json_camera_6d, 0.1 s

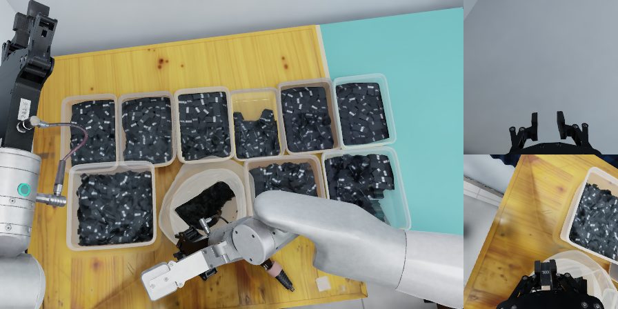R -85 182 870, -53 31 79, -47 -88 3, 12. L -201 -131 491, 4 -96 26, 69 -16 -70, 26. Camera 1020, 0 -29 -96
{"right": {"position": [-0.085, 0.182, 0.870], "rotation": [-0.703, 0.353, -0.617, -0.470, -0.882, 0.030], "gripper": 0.012}, "left": {"position": [-0.201, -0.131, 0.491], "rotation": [-0.720, -0.211, -0.661, 0.693, -0.163, -0.702], "gripper": 0.026}}

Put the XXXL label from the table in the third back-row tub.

{"right": {"position": [-0.083, 0.147, 0.881], "rotation": [-0.736, 0.249, -0.629, -0.365, -0.929, 0.059], "gripper": 0.005}, "left": {"position": [-0.201, -0.131, 0.492], "rotation": [-0.720, -0.209, -0.661, 0.692, -0.162, -0.703], "gripper": 0.027}}
